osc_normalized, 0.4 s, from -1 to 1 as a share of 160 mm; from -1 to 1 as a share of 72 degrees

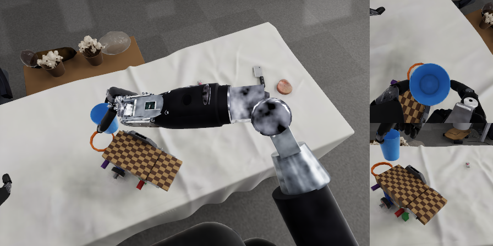R 478 64 228, 31 49 -81, 87 -48 5, 61, tips 28 -3 146, 17 80 143, 2 26 75, -14 30 76, -32 34 79. L 475 378 134, 79 -13 -60, 61 5 79, 33, tips -16 20 141, -5 76 137, 6 33 70, 22 35 69, 39 39 70. Camera 125 -7 764, 41 -18 -89, -39 -92 1

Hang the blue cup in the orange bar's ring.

[-0.043, 0.191, -0.164, 0.000, -0.005, 0.042, 0.68, 0.000, 0.000, 0.000, 0.000, 0.000, 0.000, 0.000, 0.000, 0.000, 0.000, 0.000, 0.000, 0.000, 0.000, 0.000, -0.002, 0.005, -0.006, 0.003, 0.002, 0.000, 0.23, 0.000, 0.000, 0.000, 0.000, 0.000, 0.000, 0.000, 0.000, 0.000, 0.000, 0.000, 0.000, 0.000, 0.000, 0.000]
